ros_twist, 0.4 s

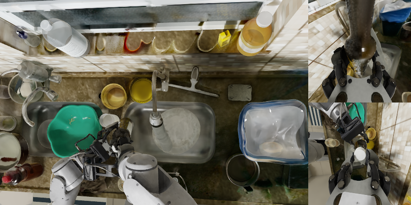R 387 63 401, 23 49 -84, 96 2 27, 34. L 430 83 265, 61 -78 -14, -77 -55 -31, 70. Camera 450 -194 1290, 9 16 -98, 3 -99 -16

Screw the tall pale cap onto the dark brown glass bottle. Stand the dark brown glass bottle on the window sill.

right_twist: {linear: {x: 0.007, y: 0.004, z: -0.025}, angular: {x: 0.00, y: 0.00, z: 0.00}}
right_gripper: {position: 0.000}
left_twist: {linear: {x: 0.001, y: 0.001, z: 0.002}, angular: {x: 0.00, y: 0.00, z: 0.01}}
left_gripper: {position: 0.030}
